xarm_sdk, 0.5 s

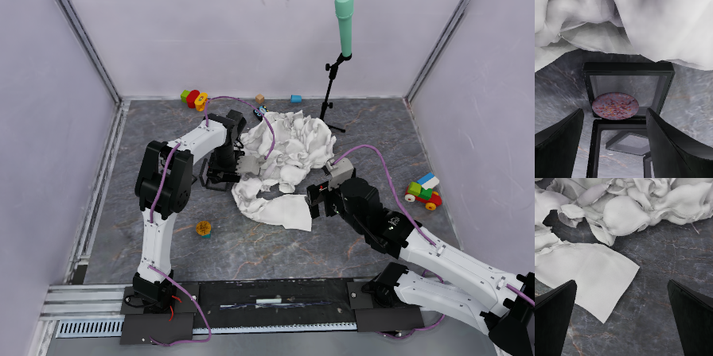R 243 -130 165, 81 37 -45, 43 -91 1, 85. L 387 175 30, 0 1 -100, -99 16 0, 58. Camera -144 43 902, 51 -3 -86, -3 -100 2
right.set_servo_cartesian([243.0, -129.7, 164.9, 178.2, -63.4, 26.7])
right.set_gripper_position(847)
left.set_servo_cartesian([387.0, 175.1, 30.2, 179.9, 0.7, -99.5])
left.set_gripper_position(577)

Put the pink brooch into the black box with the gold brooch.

right.set_servo_cartesian([243.0, -129.5, 164.8, 178.3, -63.4, 26.7])
right.set_gripper_position(850)
left.set_servo_cartesian([385.0, 178.6, 21.0, 179.3, 0.8, -99.9])
left.set_gripper_position(576)
